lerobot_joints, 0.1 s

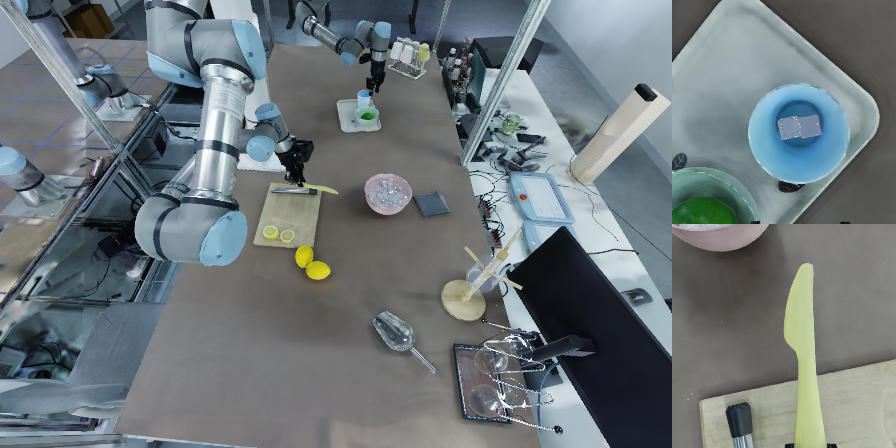R joints 7 -106 142 -83 78 96, 233 -352 168, 27 -4 -96, -18 -98 -1, 22. L joints -55 -108 -95 -102 -130 -189, 533 397 120, -3 -9 -100, 62 78 -9, 53. Camera 418 -1145 1008, -3 58 -81, 100 7 1
{"right_j1.pos": 6.6, "right_j2.pos": -106.3, "right_j3.pos": 141.8, "right_j4.pos": -82.7, "right_j5.pos": 78.0, "right_j6.pos": 96.3, "right_grip.pos": 25, "left_j1.pos": -54.7, "left_j2.pos": -107.9, "left_j3.pos": -95.1, "left_j4.pos": -101.8, "left_j5.pos": -129.8, "left_j6.pos": -189.0, "left_grip.pos": 61}

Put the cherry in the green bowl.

{"right_j1.pos": 6.6, "right_j2.pos": -106.3, "right_j3.pos": 141.8, "right_j4.pos": -82.7, "right_j5.pos": 78.0, "right_j6.pos": 96.3, "right_grip.pos": 0, "left_j1.pos": -53.6, "left_j2.pos": -106.2, "left_j3.pos": -98.4, "left_j4.pos": -99.0, "left_j5.pos": -128.0, "left_j6.pos": -172.6, "left_grip.pos": 100}
